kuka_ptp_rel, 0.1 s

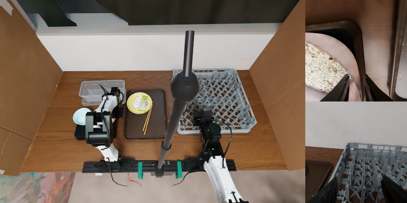R joints 5 23 9 10 -3 -3, 270 -222 231, 99 12 -7, 12 -99 6, 54. L joints 0 98 63 -55 -9 6, 294 285 78, 0 18 -98, -8 -98 -18, 18. Camera -140 43 1006, 51 0 -86, -1 -100 0

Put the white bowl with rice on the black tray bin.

R: GRIP(91.0)
L: PTP_REL {A1 -0.03, A2 -0.20, A3 0.05, A4 -0.18, A5 0.00, A6 0.02}
L: GRIP(60.9)
